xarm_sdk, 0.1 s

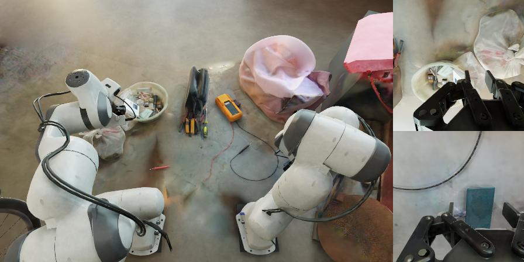R 244 -473 20, -4 1 -100, 56 -83 -3, 80. L 381 376 280, 19 2 -98, -16 99 -1, 31. Camera -120 32 1117, 46 -1 -89, -1 -100 1
right.set_servo_cartesian([243.6, -472.6, 20.2, -178.2, 1.3, 33.8])
right.set_gripper_position(772)
left.set_servo_cartesian([381.4, 376.3, 279.7, -179.4, 11.1, -170.4])
left.set_gripper_position(302)

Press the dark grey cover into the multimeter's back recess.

right.set_servo_cartesian([254.7, -471.1, 16.1, -180.0, 0.0, 33.8])
right.set_gripper_position(774)
left.set_servo_cartesian([350.0, 391.6, 307.1, -179.8, 13.3, -171.6])
left.set_gripper_position(296)
